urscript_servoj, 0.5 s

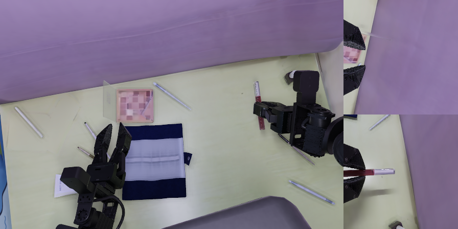R joints 22 -20 -11 -122 -61 64 -26, 329 -261 132, 48 15 -86, -14 -96 -24, 13. L joints 26 35 -28 -107 43 -12 11, 359 134 167, 87 -33 -37, -17 -90 40, 29. Camera 177 30 1127, 18 -5 -98, -24 -97 0
servoj([0.3875, -0.3426, -0.1917, -2.1345, -1.0614, 1.1243, -0.4594]) # right
rq_move(221) # right
servoj([0.4570, 0.6116, -0.4959, -1.8695, 0.7571, -0.2098, 0.2004]) # left
rq_move(176) # left

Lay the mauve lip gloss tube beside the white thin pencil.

servoj([0.3916, -0.3402, -0.0904, -2.1236, -1.0739, 0.9875, -0.3567]) # right
rq_move(255) # right
servoj([0.4422, 0.5794, -0.5693, -1.8239, 0.7185, -0.2608, 0.0567]) # left
rq_move(173) # left
